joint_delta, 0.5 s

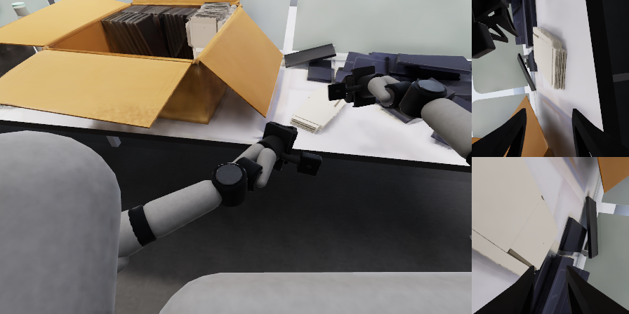R joints -29 42 -18 -88 -40 -5 -35, 711 -261 98, 80 23 -55, 53 15 83, 28. L joints -18 37 -56 -124 -63 24 -19, 520 -72 76, 75 -59 -30, -24 18 -95, 41. Torso joints 480. Base. Camera 65 61 471, 70 1 -72, 0 -100 -1

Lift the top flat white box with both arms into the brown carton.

L500500500500500500500499 B514479511
